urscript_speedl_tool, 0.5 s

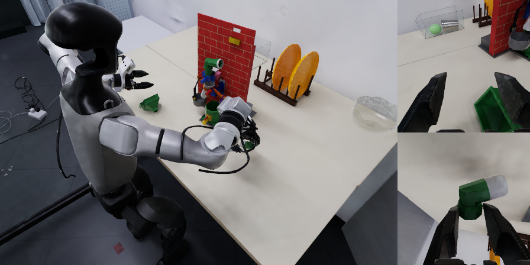R 175 603 549, 53 84 11, -53 23 81, 27. L -193 563 833, 85 26 46, 43 15 -89, 59. Camera 683, 0 72 70, 100 0 0

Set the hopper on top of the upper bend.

speedl(in_tool([-0.157, 0.087, -0.125, -0.20, -1.11, 0.30]), a=5) # right
rq_move(255) # right
speedl(in_tool([0.000, 0.000, 0.000, 0.00, 0.00, 0.00]), a=5) # left
rq_move(75) # left
